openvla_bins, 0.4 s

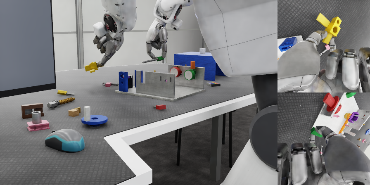R 95 -147 1428, 35 94 -7, 67 -30 -68, 12, tips -47 -86 192, -46 -107 193, -28 -79 94, -8 -80 88, 11 -86 81. L -152 -105 1287, -60 79 9, -14 -22 97, 13, tips -45 88 187, -46 111 189, -26 85 90, -5 87 85, 13 92 75. Camera 251, 0 -98 -20

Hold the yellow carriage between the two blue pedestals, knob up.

128 128 128 128 128 128 1 128 128 128 128 128 128 128 128 128 128 128 128 128 128 128 139 115 123 136 126 108 0 128 128 128 128 128 128 128 128 128 128 128 128 128 128 128
